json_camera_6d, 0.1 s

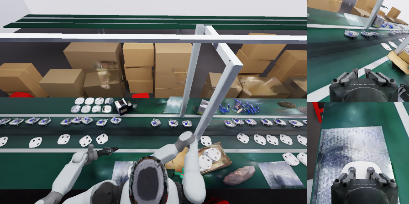R -196 621 1178, -53 53 66, 9 -74 66, 30. L -318 410 1165, 74 -2 68, 67 18 -72, 17. Camera 1314, 1 -66 -75
{"right": {"position": [-0.196, 0.621, 1.178], "rotation": [-0.841, -0.410, -0.352, 0.085, -0.744, 0.663], "gripper": 0.030}, "left": {"position": [-0.318, 0.410, 1.165], "rotation": [0.103, -0.984, -0.147, 0.670, 0.178, -0.721], "gripper": 0.017}}

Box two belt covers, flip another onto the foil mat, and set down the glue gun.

{"right": {"position": [-0.197, 0.622, 1.181], "rotation": [-0.840, -0.413, -0.351, 0.088, -0.744, 0.663], "gripper": 0.000}, "left": {"position": [-0.322, 0.406, 1.167], "rotation": [0.160, -0.974, -0.159, 0.682, 0.226, -0.695], "gripper": 0.018}}
